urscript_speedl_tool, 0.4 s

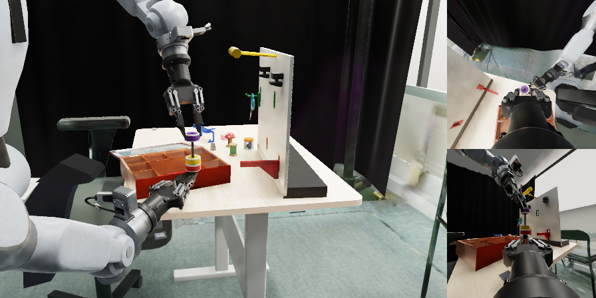R -76 342 884, 51 -20 84, 85 0 -52, 16. L -75 240 885, 21 87 -44, -90 0 -43, 35. Camera 406, 0 30 95, 100 0 0

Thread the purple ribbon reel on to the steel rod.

speedl(in_tool([0.000, 0.001, 0.000, -0.01, 0.00, 0.00]), a=5) # right
rq_move(255) # right
speedl(in_tool([-0.043, 0.000, 0.074, 0.00, 0.00, 0.00]), a=5) # left
rq_move(198) # left
